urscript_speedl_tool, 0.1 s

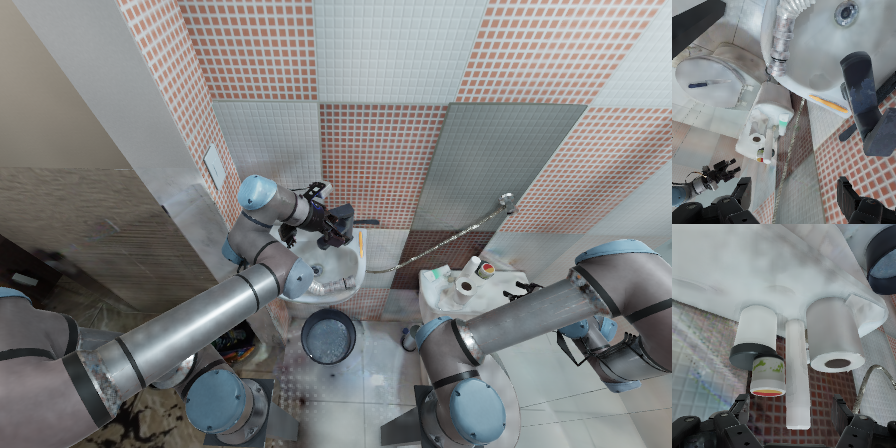R 718 1055 517, -44 52 73, -86 -1 -51, 75. L 13 637 498, 61 75 26, -39 0 92, 78. Camera 940, 0 78 63, 100 0 0

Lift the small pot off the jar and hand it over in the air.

speedl(in_tool([-0.005, -0.042, 0.090, -0.01, -0.10, -0.02]), a=5) # right
rq_move(37) # right
speedl(in_tool([0.000, 0.000, 0.000, 0.00, 0.00, 0.00]), a=5) # left
rq_move(28) # left
